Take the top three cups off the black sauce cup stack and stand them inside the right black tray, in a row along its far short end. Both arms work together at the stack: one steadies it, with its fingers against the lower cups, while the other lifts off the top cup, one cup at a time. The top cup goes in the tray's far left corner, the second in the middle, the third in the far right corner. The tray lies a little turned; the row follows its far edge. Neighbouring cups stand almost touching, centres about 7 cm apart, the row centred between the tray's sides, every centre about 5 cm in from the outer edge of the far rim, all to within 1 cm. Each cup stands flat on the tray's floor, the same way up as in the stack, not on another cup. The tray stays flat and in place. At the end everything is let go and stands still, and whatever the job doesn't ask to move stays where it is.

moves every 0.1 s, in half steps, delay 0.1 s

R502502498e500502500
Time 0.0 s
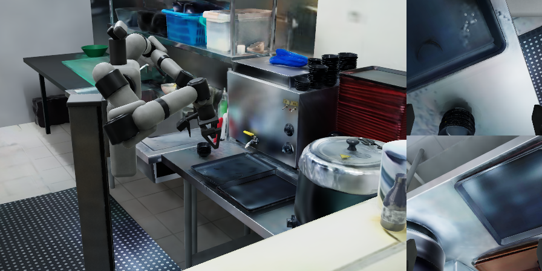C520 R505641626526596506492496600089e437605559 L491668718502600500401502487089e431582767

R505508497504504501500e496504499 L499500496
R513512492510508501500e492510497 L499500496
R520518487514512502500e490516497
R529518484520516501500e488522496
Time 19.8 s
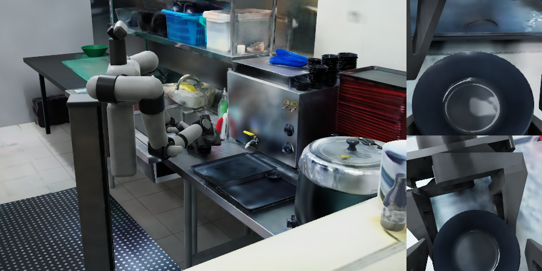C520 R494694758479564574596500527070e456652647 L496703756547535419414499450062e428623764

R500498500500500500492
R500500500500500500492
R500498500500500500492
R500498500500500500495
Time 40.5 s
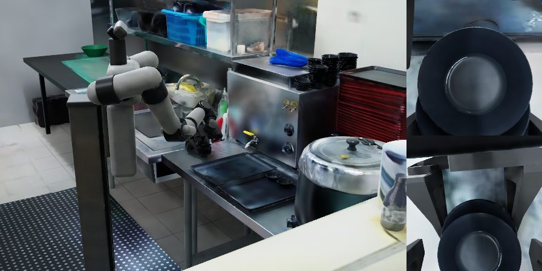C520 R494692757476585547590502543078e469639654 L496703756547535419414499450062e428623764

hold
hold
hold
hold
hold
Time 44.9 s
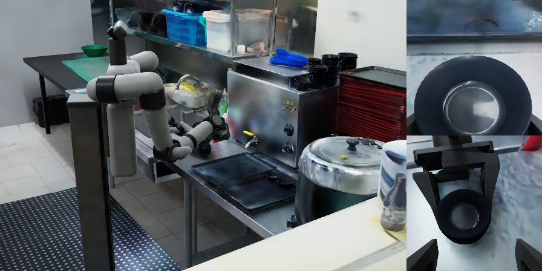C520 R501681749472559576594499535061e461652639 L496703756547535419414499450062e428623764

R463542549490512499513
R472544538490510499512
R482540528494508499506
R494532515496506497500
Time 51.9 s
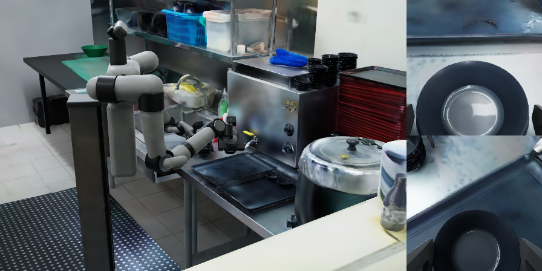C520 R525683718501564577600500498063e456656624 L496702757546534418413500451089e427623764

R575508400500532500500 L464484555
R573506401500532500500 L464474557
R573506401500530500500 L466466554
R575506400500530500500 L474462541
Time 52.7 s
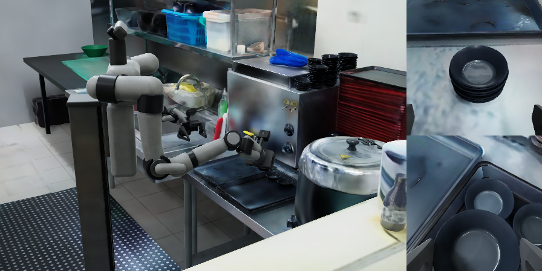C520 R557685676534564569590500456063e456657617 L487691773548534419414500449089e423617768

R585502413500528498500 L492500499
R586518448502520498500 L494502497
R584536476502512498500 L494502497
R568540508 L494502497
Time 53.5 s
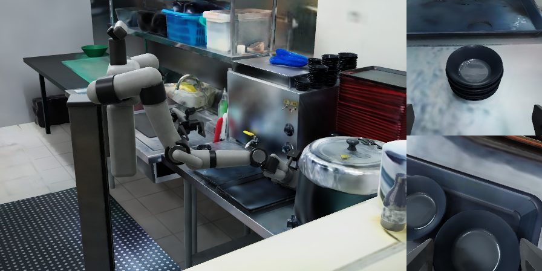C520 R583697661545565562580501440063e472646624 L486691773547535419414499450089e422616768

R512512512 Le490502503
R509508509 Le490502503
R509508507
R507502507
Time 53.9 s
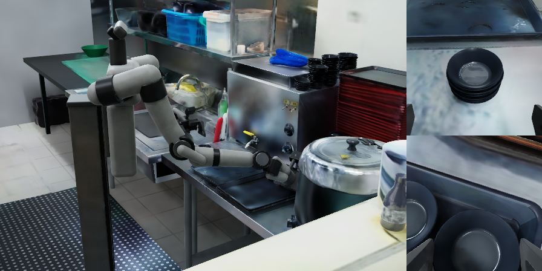C520 R585700662545564562580502440063e476643626 L486690772547534418413500450089e421616769

R503498505
R501498504
L504498503
R499502504
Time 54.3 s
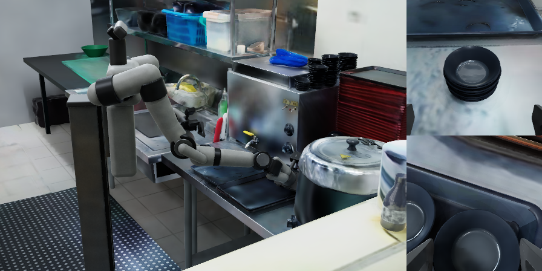C520 R585700662546564562580502440063e477642626 L486691772547534418413499450089e421616769

hold
hold
hold
hold
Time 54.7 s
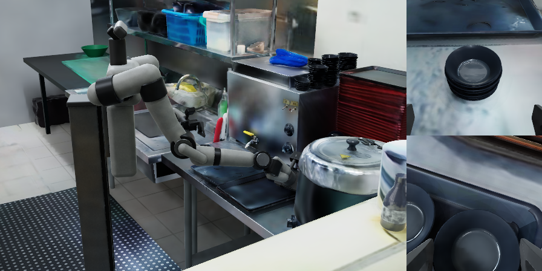C520 R586700662546564561580501440063e477642626 L486691773547534419413500450089e421616769

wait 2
R500502500
R500504500
R500504500500500500514
R500506500500500500507
R500504500
hold
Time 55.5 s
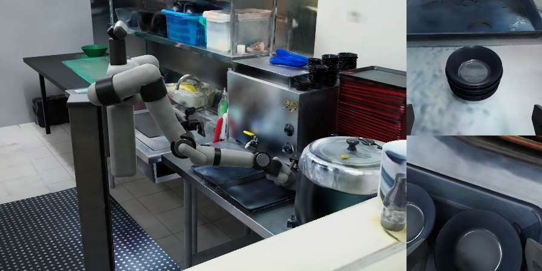C520 R585701663546564562580501440070e477642626 L486691773547534419413500450089e421616769

R502478498
R500458498
R484434498500502500500
R466430495500506502500
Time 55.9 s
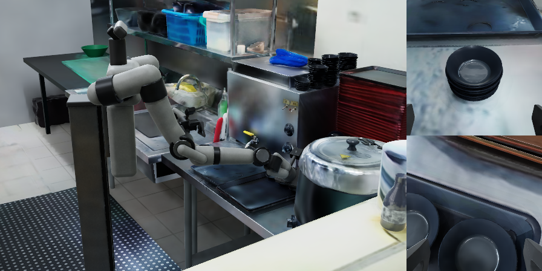C520 R586692663548564561579499439069e473645625 L486691773547534419413500450089e421616769

R436442497502510502512
R415454498501512504512
R413462498499510504514
R422464495499510504508
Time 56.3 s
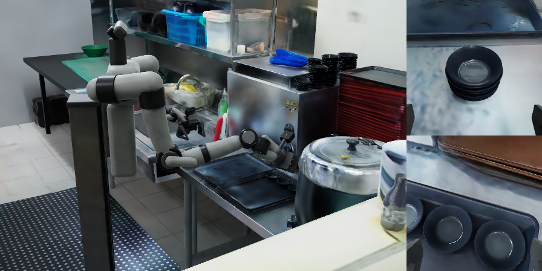C520 R575679664551563558575499434082e464653623 L486691773547534419413500450089e421616769

R444472494499508504507
R460484496499506504500
R480496497
R488506496
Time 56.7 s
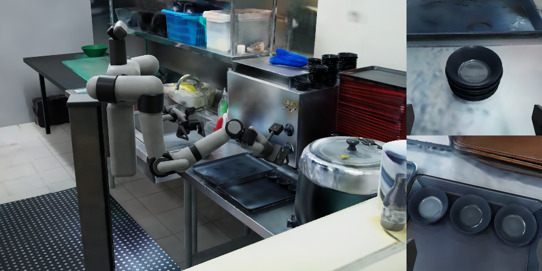C520 R565673664554564555572500430089e457657621 L486691773547534419413500450089e421616769

R494506497
R496506497
R496504497
R496504497
R496504497
hold
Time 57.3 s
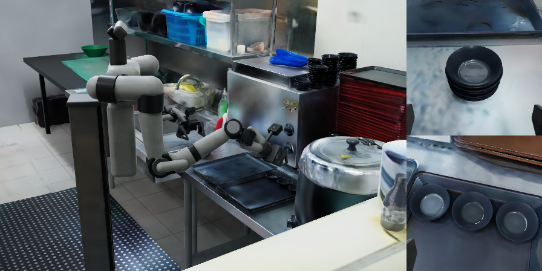C520 R565673664553564555572500430089e457657621 L486691773547534419413500450089e421616769

hold
hold
hold
hold
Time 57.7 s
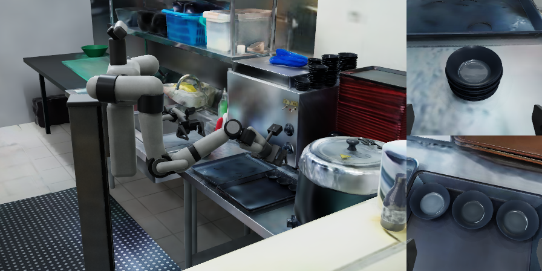C520 R565673664553564555572500430089e456658621 L486691773547534419413500450089e421616769

hold
hold
hold
hold
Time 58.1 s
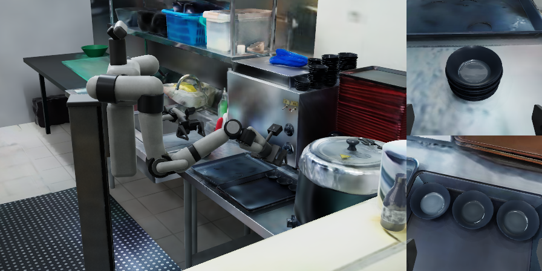C520 R564673664553564555572500430089e456658621 L486691773547534419413500450089e421616769

hold
hold
hold
hold
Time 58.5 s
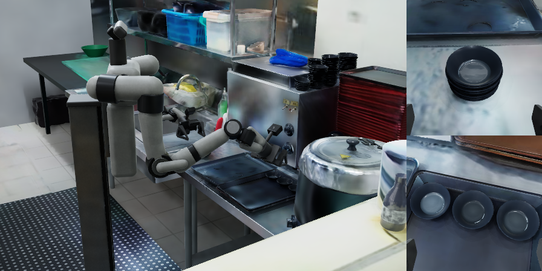C520 R564673664553564555572500430089e456658621 L486691773547534419413500450089e421616769

done
